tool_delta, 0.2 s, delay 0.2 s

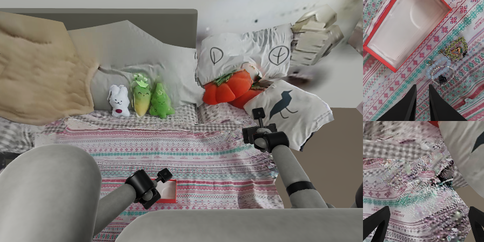R 335 621 528, 13 66 74, 98 -22 2, 89. L -128 719 275, 1 99 17, 65 12 -75, 14. Base. Camera 901, 0 72 69, 100 0 0

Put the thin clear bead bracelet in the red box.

R500500500 L497506501499498502499 B500500500
